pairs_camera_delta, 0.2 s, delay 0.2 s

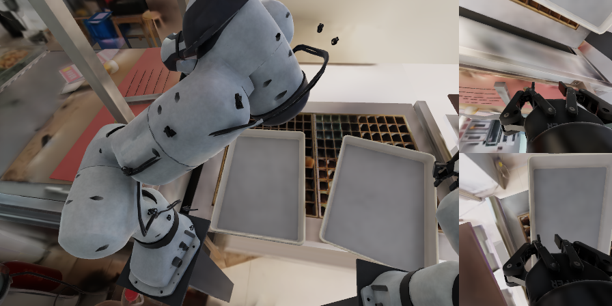R 784 118 811, 6 72 69, -89 -28 36, 42. L -195 -186 912, -37 62 69, 15 78 -61, 65. Camera 1012, -13 -60 -79

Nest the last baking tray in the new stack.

R: position x=+0 y=+0 z=+0 grip=-1 | L: position x=+17 y=+1 z=-6 rotation rx=-0.1 ry=-0.2 rz=+0.0 grip=-1
